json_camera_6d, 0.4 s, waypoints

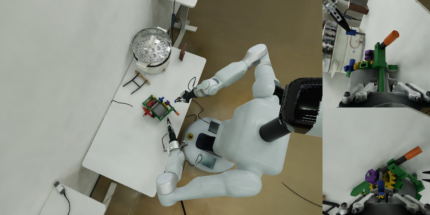R 109 -48 1252, -64 26 72, 0 94 -34, 13. L 53 92 1288, -18 -82 54, 28 49 83, 20. Camera 1336, 0 -23 -97
{"right": {"position": [0.109, -0.048, 1.252], "rotation": [0.768, 0.218, 0.602, 0.000, 0.940, -0.341], "gripper": 0.013}, "left": {"position": [0.053, 0.092, 1.288], "rotation": [0.944, -0.301, -0.138, 0.277, 0.489, 0.827], "gripper": 0.020}}

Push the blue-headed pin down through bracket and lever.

{"right": {"position": [0.096, -0.017, 1.238], "rotation": [0.712, 0.040, 0.701, 0.198, 0.947, -0.255], "gripper": 0.000}, "left": {"position": [0.053, 0.092, 1.287], "rotation": [0.944, -0.300, -0.138, 0.276, 0.488, 0.828], "gripper": 0.018}}
